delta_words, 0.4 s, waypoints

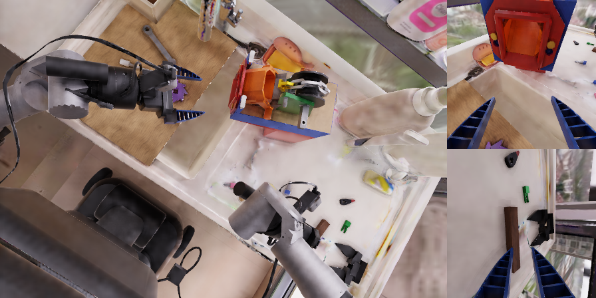R 366 693 -195, 75 56 -35, 44 -82 -38, 28. L 30 616 183, 93 37 6, 8 -6 -99, 82. Camera 743, 15 98 8, 99 -15 0

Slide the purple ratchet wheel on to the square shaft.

R right 0 tipaway 0 open 1 L left 52 down 60 away 31 tipnear 3 ccw 22 tipleft 18 open 1
